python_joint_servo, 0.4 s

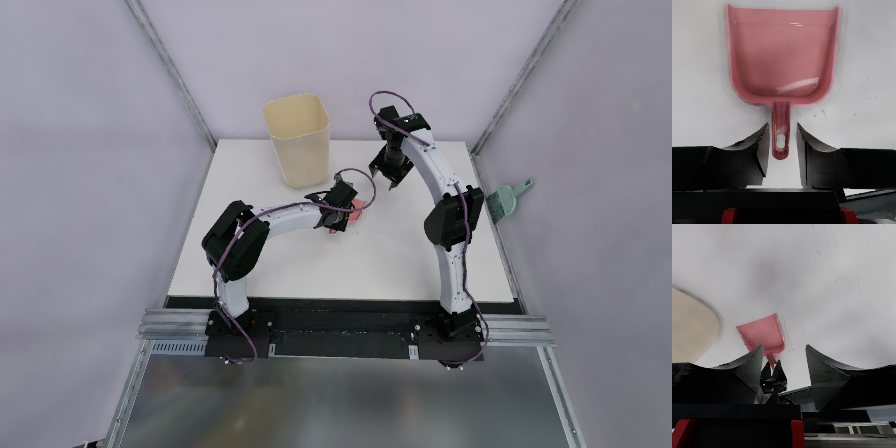R joints 22 130 136 -81 10 60, 436 -127 160, 29 -8 -95, -62 -78 -13, 62. L joints -43 109 72 -21 -14 -24, 336 26 42, 53 -16 -83, -28 -96 1, 40. Camera -121 12 835, 50 2 -87, 2 -100 -1
right.servo_j([0.392, 2.277, 2.367, -1.419, 0.178, 1.056])
right.gripper.move(0.062)
left.servo_j([-0.758, 1.911, 1.257, -0.375, -0.243, -0.415])
left.gripper.move(0.040)

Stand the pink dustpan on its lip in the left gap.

right.gripper.move(0.063)
left.servo_j([-0.758, 1.921, 1.252, -0.375, -0.243, -0.414])
left.gripper.move(0.000)
